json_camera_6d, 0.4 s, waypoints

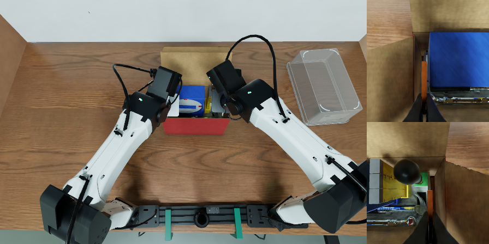R 137 -70 697, 4 -12 99, 100 2 -4, 4. L -63 -64 699, 1 -17 98, 100 2 -1, 4. Camera 820, -2 -37 -93
{"right": {"position": [0.137, -0.070, 0.697], "rotation": [0.019, -0.992, -0.121, 0.999, 0.024, -0.039], "gripper": 0.004}, "left": {"position": [-0.063, -0.064, 0.699], "rotation": [0.017, -0.985, -0.174, 1.000, 0.018, -0.007], "gripper": 0.004}}

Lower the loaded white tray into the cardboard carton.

{"right": {"position": [0.138, -0.054, 0.723], "rotation": [0.049, -0.992, -0.114, 0.998, 0.052, -0.021], "gripper": 0.000}, "left": {"position": [-0.061, -0.045, 0.730], "rotation": [0.015, -0.989, -0.144, 0.999, 0.019, -0.026], "gripper": 0.000}}
